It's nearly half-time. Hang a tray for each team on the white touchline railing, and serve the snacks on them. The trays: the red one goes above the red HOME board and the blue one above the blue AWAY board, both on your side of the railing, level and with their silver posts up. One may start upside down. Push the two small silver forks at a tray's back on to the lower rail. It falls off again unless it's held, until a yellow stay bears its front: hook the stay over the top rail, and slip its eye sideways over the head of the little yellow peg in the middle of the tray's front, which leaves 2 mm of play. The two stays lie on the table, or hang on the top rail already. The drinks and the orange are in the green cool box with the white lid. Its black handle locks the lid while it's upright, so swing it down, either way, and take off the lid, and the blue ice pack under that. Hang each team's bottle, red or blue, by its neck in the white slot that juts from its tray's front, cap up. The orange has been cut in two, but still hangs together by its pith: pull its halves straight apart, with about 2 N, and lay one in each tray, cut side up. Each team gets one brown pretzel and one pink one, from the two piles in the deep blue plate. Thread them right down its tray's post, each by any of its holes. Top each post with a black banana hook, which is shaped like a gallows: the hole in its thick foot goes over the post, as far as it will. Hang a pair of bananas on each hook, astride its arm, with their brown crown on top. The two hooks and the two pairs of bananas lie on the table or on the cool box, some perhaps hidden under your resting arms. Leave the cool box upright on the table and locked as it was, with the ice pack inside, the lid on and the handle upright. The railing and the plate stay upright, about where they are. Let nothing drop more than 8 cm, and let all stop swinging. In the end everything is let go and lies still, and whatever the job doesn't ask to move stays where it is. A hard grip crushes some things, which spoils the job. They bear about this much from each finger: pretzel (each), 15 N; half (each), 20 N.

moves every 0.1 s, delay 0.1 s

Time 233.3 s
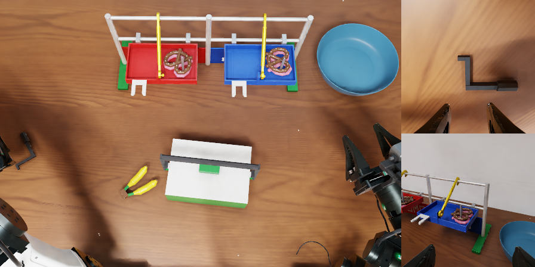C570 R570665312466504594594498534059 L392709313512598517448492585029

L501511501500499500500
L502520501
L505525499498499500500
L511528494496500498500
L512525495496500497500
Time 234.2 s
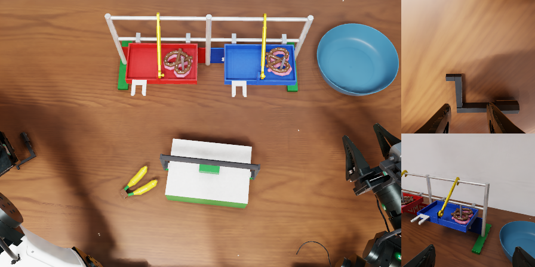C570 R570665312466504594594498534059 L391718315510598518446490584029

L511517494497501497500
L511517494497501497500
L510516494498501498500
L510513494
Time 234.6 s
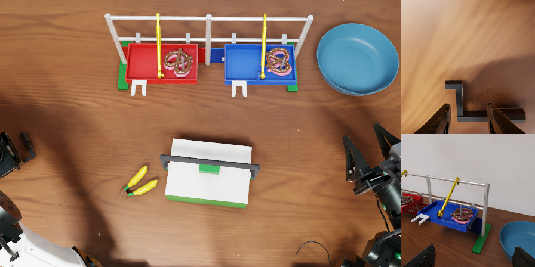C570 R570665312466504594594498534059 L391720316510598517447491584029

L510510494498501498500
L510508494498501498500
L510508494498500498500
L509508494498500498500
L509508494498501498500
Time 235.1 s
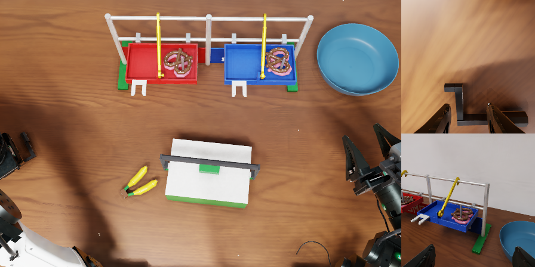C570 R570665312466504594594498534059 L392722316510598517447491584029

L507506495
L504503497
L502502499
hold
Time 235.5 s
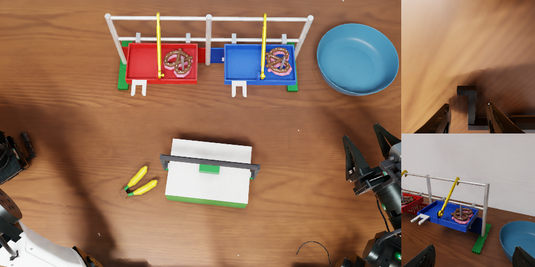C570 R570665312466504594594498534059 L394723314512598516447493584029

hold
hold
L500500500500500500471
L500500500500500500471
L500500500500500500493
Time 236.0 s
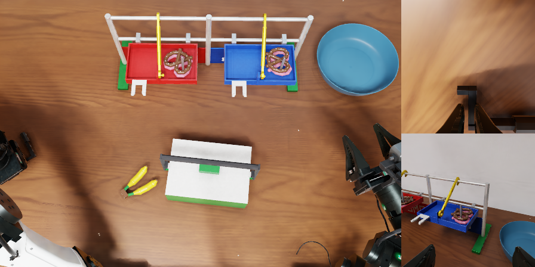C570 R570665312466504594594498534059 L394723314512598516447493584005

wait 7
L498485505502501502496
L495469510504503504496
L499464512505508505496
L501459516507512507496
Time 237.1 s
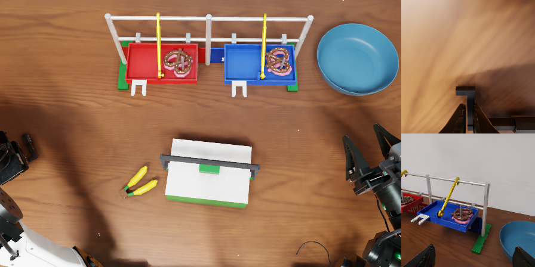C570 R570665312466504594594498534059 L395722314513598514448495585005

L501461520509516510496
L501465522510519511496
L500467522510520512496
L500467522510521513496
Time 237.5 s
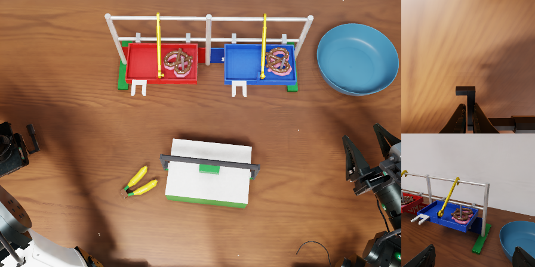C570 R570665312466504594594498534059 L399716317511598516463489592005

L499467523511522514496
L499467524511522514496
L500467523511522514496
L501467523511522514496
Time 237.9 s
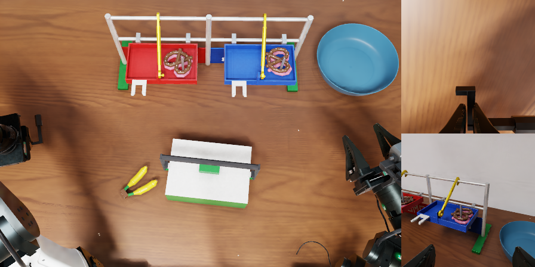C570 R570665312466504594594498534059 L401711322506598521485480597005

L502466523511522514496
L503466522511522514496
L504466521511522515496
L504466521511522515496
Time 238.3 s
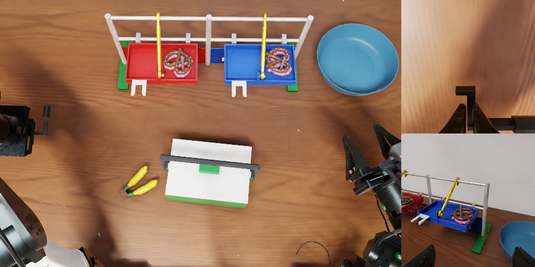C570 R570665312466504594594498534059 L404706329502596528512472595005

L506466519510522515496
L507468518510522514496
L508468518510522514496
L509467517510522514496
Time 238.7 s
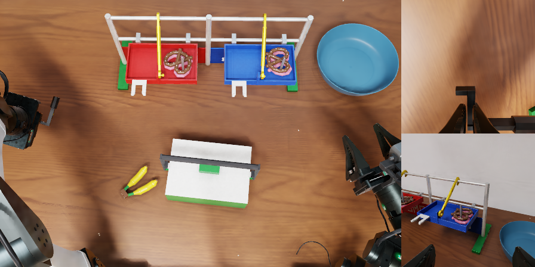C570 R570665312466504594594498534059 L408701333498594534533468589005

L510467516510521515496
L510467516510521515496
L511468514510521515496
L511469513509521515496
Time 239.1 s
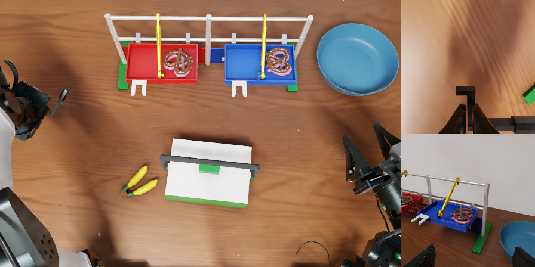C570 R570665312466504594594498534059 L412695338496591542556467576005

L513470512509521515496
L513470511509521515496
L514470510509520515496
L515470509509520515496
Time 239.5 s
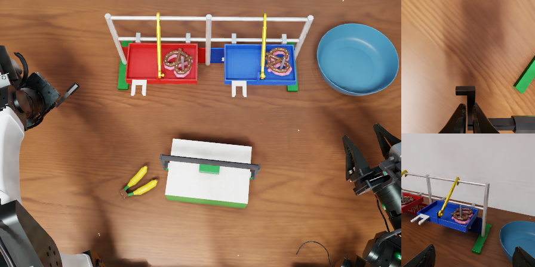C570 R570665312466504594594498534059 L417689343494587550574471560005

L516470508509520515496
L515471507509520515496
L516471506509520516496
L516471506509520516496
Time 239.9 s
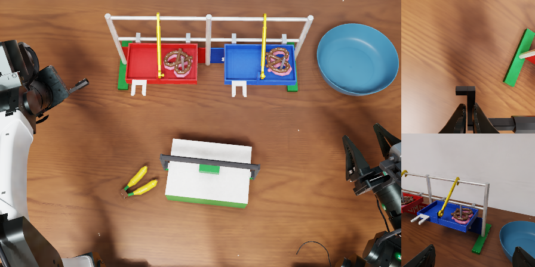C570 R570665312466504594594498534059 L423683346494582557588478541005

L517471506509520516496
L517471505510519516496
L511477502508513512496
L505482499505508507496
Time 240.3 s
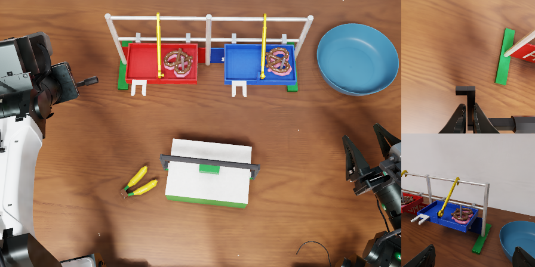C570 R570665312466504594594498534059 L429677349496577564597488521005

L500487499504503504496
L500488499503502503496
L499488499503501502496
L500488499503501502496
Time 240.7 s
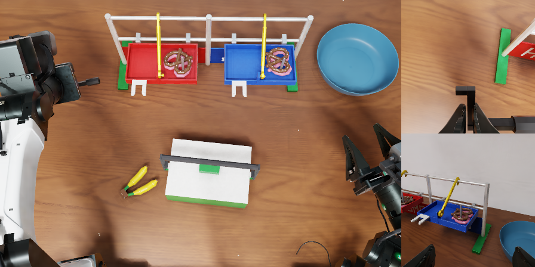C570 R570665312466504594594498534059 L430677349495576565598492516005

L500488499503500501496
L500491500
L500495500
L500498501
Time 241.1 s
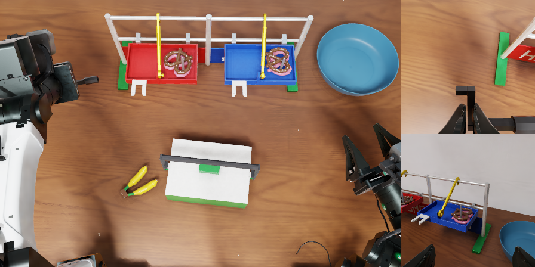C570 R570665312466504594594498534059 L430674348495574567598492516005

L500498501
L500498501
L500498501
L500498501
L500498501
L500498501
L500498501
L500498501
L500497501
L500497501
L500497501
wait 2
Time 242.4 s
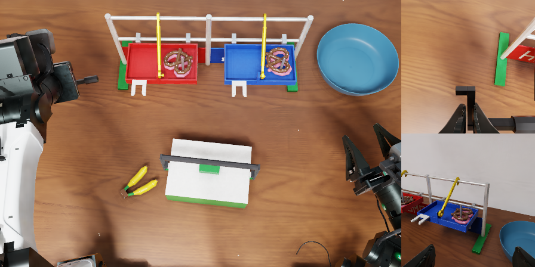C570 R570665312466504594594498534059 L430674349495574567598493516005

hold
L506494502503506504496
L513489504505511509496
L518484506507516513496
L519484505507517515496
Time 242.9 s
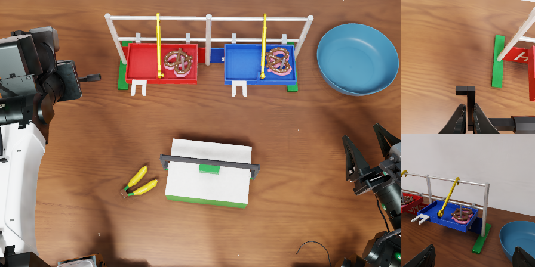C570 R570665312466504594594498534059 L432671350496571570599496510005

L518487504507517516496
L518488504506518517496
L518491502506517517496
L519493502506517518496
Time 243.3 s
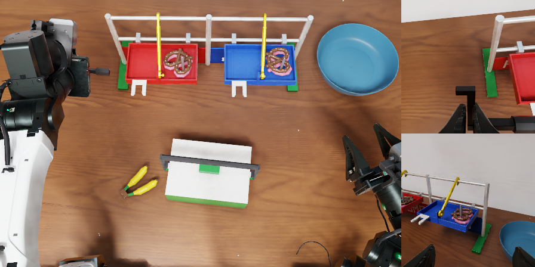C570 R570665312466504594594498534059 L439664352499564577599510493005

L519493501507517518496
L519496500506517518496
L519501499505516518496
L520504499504516518496
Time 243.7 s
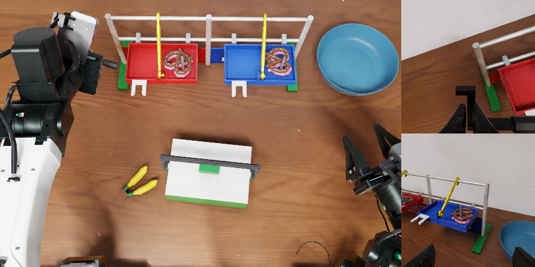C570 R570665312466504594594498534059 L448655354504553585592530477005

L520505499504515519496
L520505500505515519496
L520505500506515519496
L520507499506514519496
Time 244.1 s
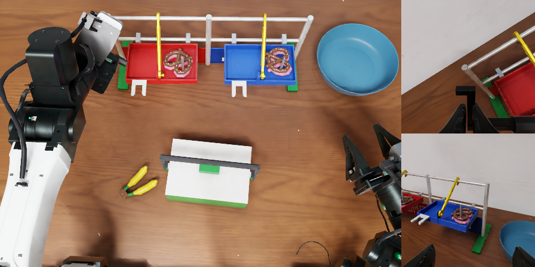C570 R570665312466504594594498534059 L455652355509547588583545468005

L521509499506514519496
L521509500506514520496
L522511501506513520496
L522513501507513520496
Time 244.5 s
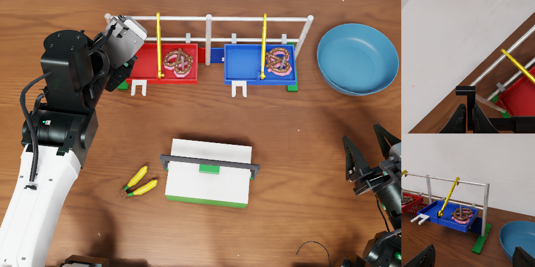C570 R570665312466504594594498534059 L463648356515538591568563463005

L523518502506512520496
L523523503506512520496
L525528505506511521496
L525536507505511521496
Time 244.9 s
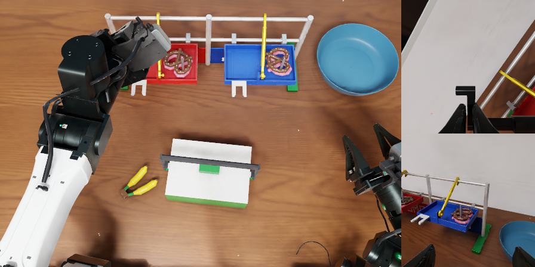C570 R570665312466504594594498534059 L472645357522527594552578466005

L526540509506510522496
L527539509508510522496
L523538506507508520496
L517537503504506518496
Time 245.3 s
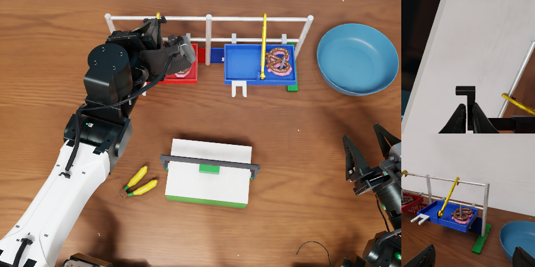C570 R570665312466504594594498534059 L482647360529516594534591474005

L513535501503504516496
L513532501504504514496
L517534500506504515496
L519538499506505516496
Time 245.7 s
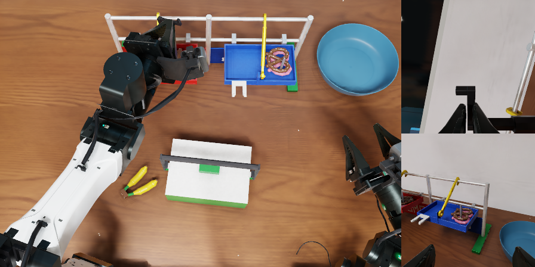C570 R570665312466504594594498534059 L488649360532508594521596485005

L517539498505504516496
L510540497502502513496
L506538497500501511496
L504537497498501509496
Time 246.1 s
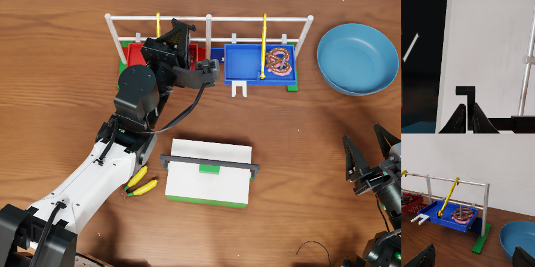C570 R570665312466504594594498534059 L494653360536501593511599495005

L503536497498501508496
L503535497498501507496
L503535496498501507496
L503535496497501506496
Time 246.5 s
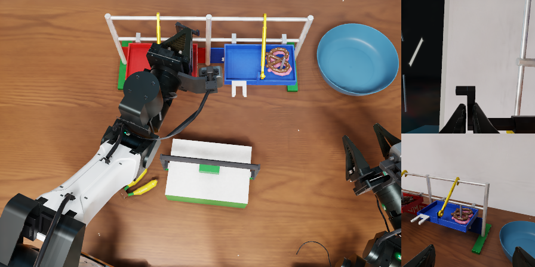C570 R570665312466504594594498534059 L496655360537499593506600499005

L502533497496500506496
L500530497496500505496
L499527497496500504496
L498527497495500504496
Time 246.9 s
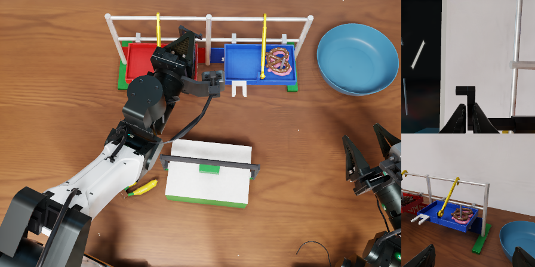C570 R570665312466504594594498534059 L497657359538498592504600500005

L498527498495500504496
L498527498495500503496
L498521498496500503496
L499511499
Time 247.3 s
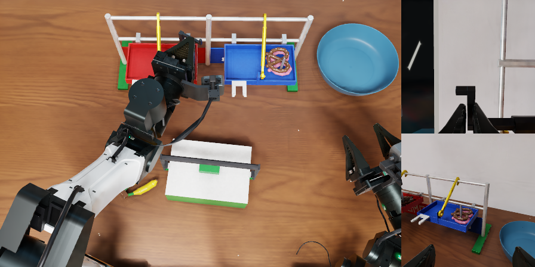C570 R570665312466504594594498534059 L497662359538502592502600497005

L499503500
hold
hold
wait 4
L499502501501500499496
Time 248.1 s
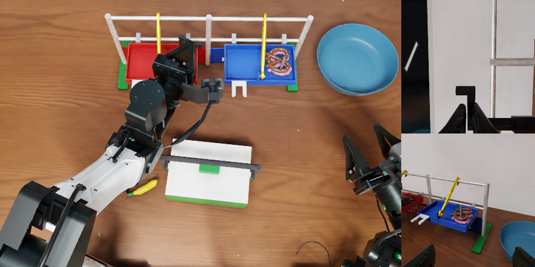C570 R570665312466504594594498534059 L497664359538503592500600496005

L498505501
L497509502500499499496
L496508502
L496505502
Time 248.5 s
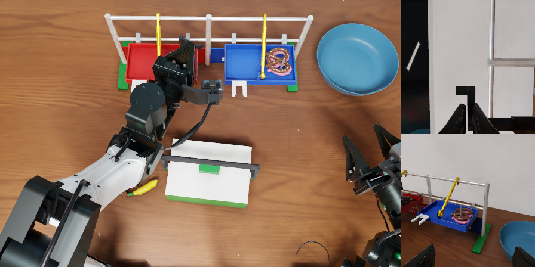C570 R570665312466504594594498534059 L497666359538502592501600498005

L497501502
L497500502
L497499501
L498499501
L497499501
L498499501
L498499501
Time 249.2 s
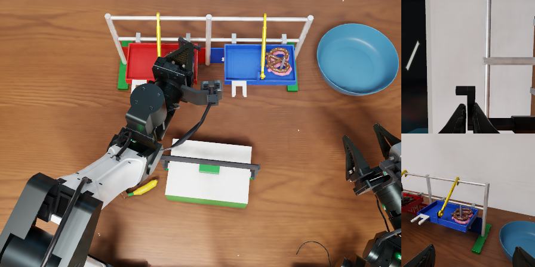C570 R570665312466504594594498534059 L496667359538502593501600497005

hold
hold
hold
hold
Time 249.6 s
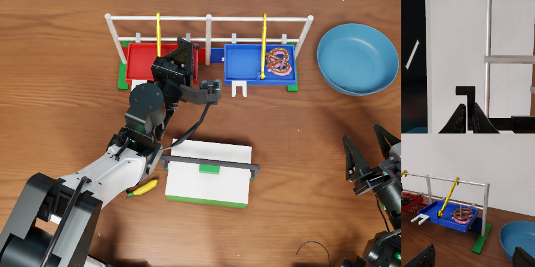C570 R570665312466504594594498534059 L496667359537502593502600497005

L503501499
L506503498499500500496
L506507498
L504510499
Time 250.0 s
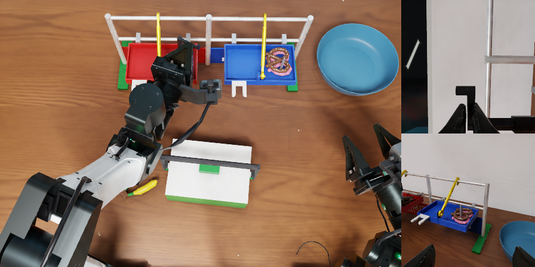C570 R570665312466504594594498534059 L496667359537502593502600497005

L504512498
L504512498
L504512498
L504514498
